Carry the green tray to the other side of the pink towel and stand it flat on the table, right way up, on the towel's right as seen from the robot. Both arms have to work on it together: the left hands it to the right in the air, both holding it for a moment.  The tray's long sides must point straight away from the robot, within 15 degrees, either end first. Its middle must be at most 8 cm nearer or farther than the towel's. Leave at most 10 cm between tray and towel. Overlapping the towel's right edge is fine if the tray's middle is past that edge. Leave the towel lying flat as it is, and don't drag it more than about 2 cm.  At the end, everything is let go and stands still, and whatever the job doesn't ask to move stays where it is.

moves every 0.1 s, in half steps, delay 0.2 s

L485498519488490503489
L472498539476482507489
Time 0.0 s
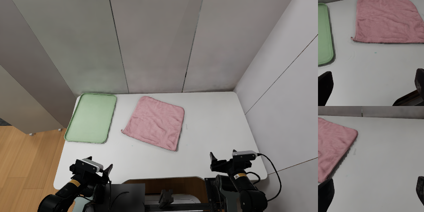C557 R576682310492554584599497511100 L442683298531559574594493466101

L461496558467474510483
L458494570467470512488
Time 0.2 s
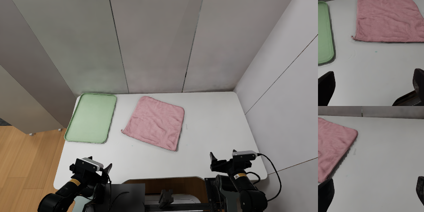C557 R576682310492554584599497511100 L441683299529563572595493469093

L460498578471470515482
L462502584471472517487
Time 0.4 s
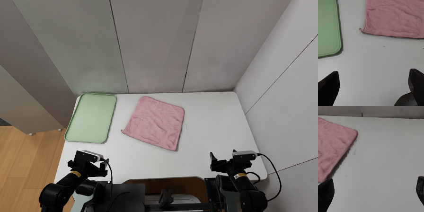C557 R576682310492554584599497511100 L438683303521571567597494476082

L473502561481480511494
L477506563485482513488
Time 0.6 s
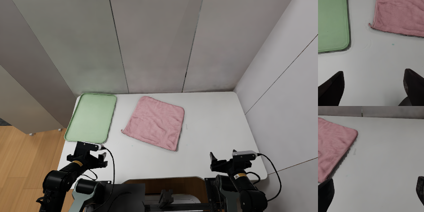C557 R576682310492554584599497511100 L435684309513578561599496484070

L479512569483482517488
L483512567485484515494
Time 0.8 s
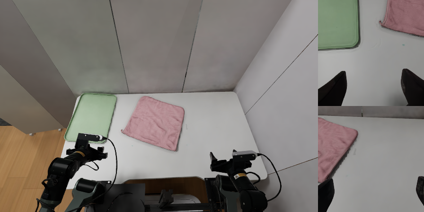C557 R576682310492554584599497511100 L432684313507582557599499490067

L482516571485484517488
L486522575485486519488
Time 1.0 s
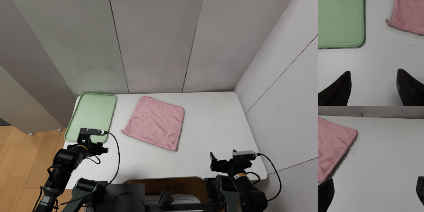C557 R576682310492554584599497511100 L430686319499586552600504495056

L486526577485488519494
L490534578487490519488
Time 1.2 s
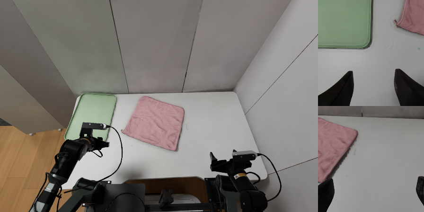C557 R576682310492554584599497511100 L429687324493588547600509499048

L492540578489490521488
L494544580489492521494
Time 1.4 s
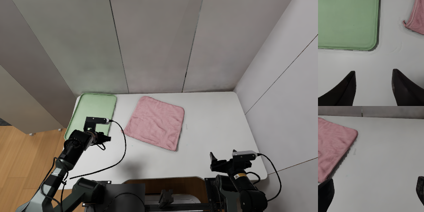C557 R576682310492554584599497511100 L427690330486590542599515502042

L498550578489494521488
L500554574491496520488
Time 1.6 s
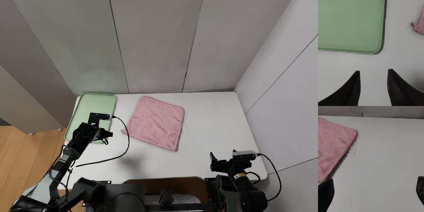C557 R576682310492554584599497511100 L426694336479591537598521503034

L502558572491496520494
L504540548495498514500
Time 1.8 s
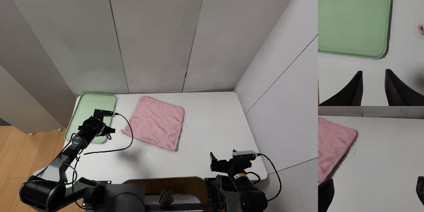C557 R576682310492554584599497511100 L426699342473591532596528504025

L506542544495500514500
L508552546495502514500
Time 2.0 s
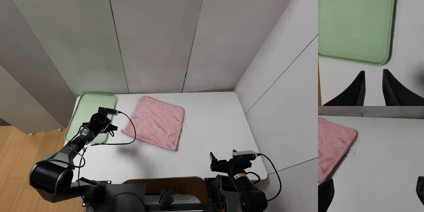C557 R576682310492554584599497511100 L426704347467590529594533504022

L509566555493502516500
L509574555493502516500
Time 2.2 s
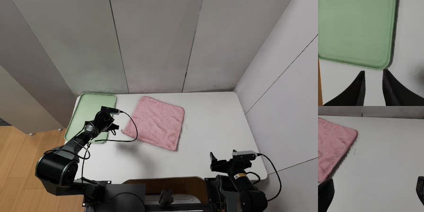C557 R576682310492554584599497511100 L426707350464589527593537503022

L509576551493504516500
L510572545495504516500
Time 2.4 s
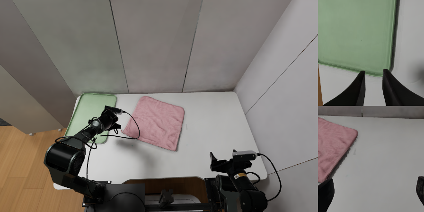C557 R576682310492554584599497511100 L426713354460588524591541501022

L508552530497504512500
L509542524498502508500
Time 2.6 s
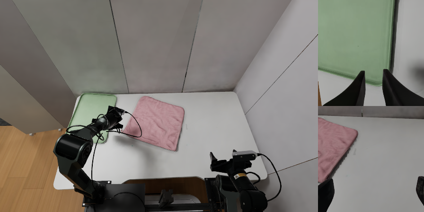C557 R576682310492554584599497511100 L426718357457587523590544500022

L509538518498502506500
L509538516498502506500
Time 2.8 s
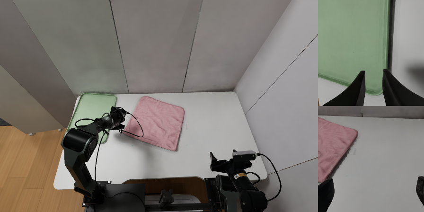C557 R576682310492554584599497511100 L427724360454586522588548497022

L507534514500504506500
L505528512
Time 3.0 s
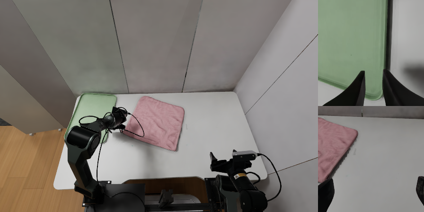C557 R576682310492554584599497511100 L428727361452585521587549496022

L505522512500502504500
L507520510
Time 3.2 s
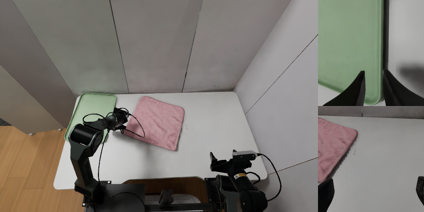C557 R576682310492554584599497511100 L428730362451585521586551495022

L508518508
L506518508500502502500
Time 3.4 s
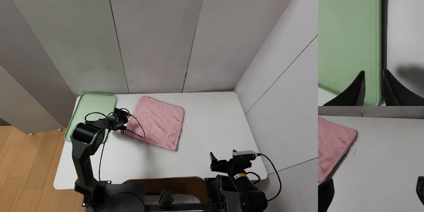C557 R576682310492554584599497511100 L428732362451584521586551495022

L506518508
L506512506
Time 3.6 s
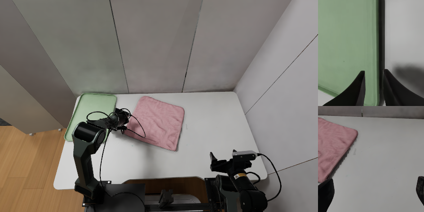C557 R576682310492554584599497511100 L428733363450584521585552494022

L506506504
L506502504
